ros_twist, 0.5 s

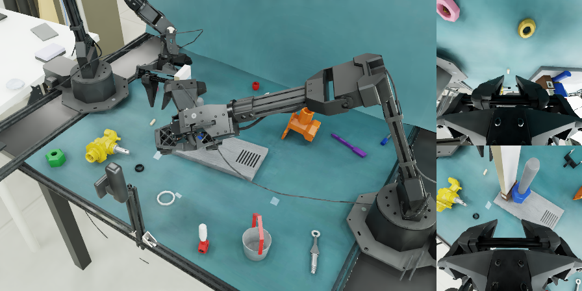R -97 32 98, 46 38 -81, 65 -76 1, 64. L 34 243 52, -49 -13 -86, 22 -98 2, 29. Camera -682 -439 796, 61 40 -69, 55 -84 0

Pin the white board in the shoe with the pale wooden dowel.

right_twist: {linear: {x: 0.000, y: 0.000, z: 0.000}, angular: {x: 0.00, y: 0.00, z: 0.00}}
right_gripper: {position: 0.065}
left_twist: {linear: {x: -0.027, y: 0.002, z: -0.043}, angular: {x: 0.01, y: -0.02, z: -0.01}}
left_gripper: {position: 0.029}
